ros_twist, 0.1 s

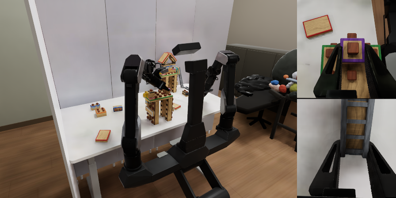R 293 -407 45, 38 0 -93, -1 -100 -1, 31. L 225 -16 206, -4 -80 -60, -100 6 -1, 31. Camera -638 602 613, 79 -45 -41, -49 -87 0

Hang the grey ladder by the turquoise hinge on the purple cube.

right_twist: {linear: {x: -0.016, y: -0.002, z: -0.014}, angular: {x: 0.04, y: 0.00, z: -0.02}}
right_gripper: {position: 0.000}
left_twist: {linear: {x: 0.000, y: 0.000, z: 0.000}, angular: {x: 0.00, y: 0.00, z: 0.00}}
left_gripper: {position: 0.000}
